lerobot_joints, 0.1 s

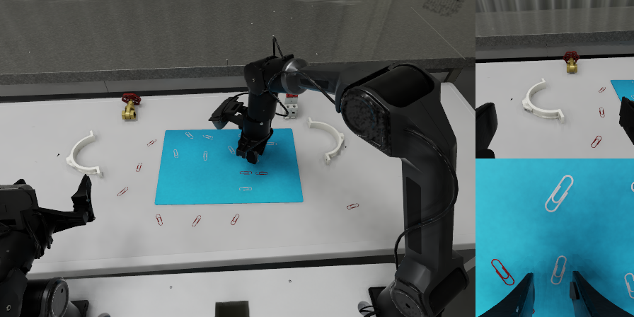R joints 31 120 -87 2 61 -27, 344 -63 26, -3 -1 -100, 86 -51 -2, 26. L joints -1 0 0 -1 13 0, 181 295 150, 98 4 -19, 3 -100 -4, 100. Camera -148 -5 596, 64 -2 -76, -4 -100 0
{"right_j1.pos": 31.0, "right_j2.pos": 120.0, "right_j3.pos": -86.7, "right_j4.pos": 2.4, "right_j5.pos": 61.1, "right_j6.pos": -27.4, "right_grip.pos": 26, "left_j1.pos": -0.6, "left_j2.pos": -0.1, "left_j3.pos": 0.4, "left_j4.pos": -1.1, "left_j5.pos": 13.2, "left_j6.pos": -0.4, "left_grip.pos": 100}

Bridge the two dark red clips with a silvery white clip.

{"right_j1.pos": 30.9, "right_j2.pos": 119.8, "right_j3.pos": -86.0, "right_j4.pos": 1.9, "right_j5.pos": 59.3, "right_j6.pos": -16.2, "right_grip.pos": 27, "left_j1.pos": -0.6, "left_j2.pos": -0.1, "left_j3.pos": 0.4, "left_j4.pos": -1.1, "left_j5.pos": 13.2, "left_j6.pos": -0.4, "left_grip.pos": 100}
